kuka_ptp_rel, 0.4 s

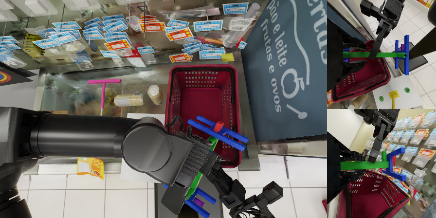R joints 50 -42 21 -135 -64 -15 14, 260 -66 267, 78 63 -4, 31 -43 -85, 29. L joints -107 24 -104 -119 -11 -24 -59, 282 -74 303, 4 -27 -96, 51 83 -21, 43. Camera 296 -6 882, 24 12 -96, -1 -99 -13

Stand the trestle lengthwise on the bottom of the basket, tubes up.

R: GRIP(0.0)
L: PTP_REL {A1 1.77, A2 -1.16, A3 -1.15, A4 0.86, A5 -2.34, A6 0.95, A7 0.98}
L: GRIP(44.4)
